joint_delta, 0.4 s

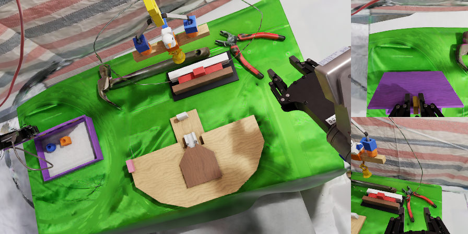R joints -21 44 -25 -105 35 2 -18, 403 -224 206, 86 21 -47, 23 -97 -2, 34. L joints -34 45 55 -79 -96 46 41, 478 320 145, 32 2 -95, 6 -100 0, 14. Camera 278 -105 713, 21 16 -96, -29 -93 -22

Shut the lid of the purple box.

R500500500500500500500501 L613547520420556369476499
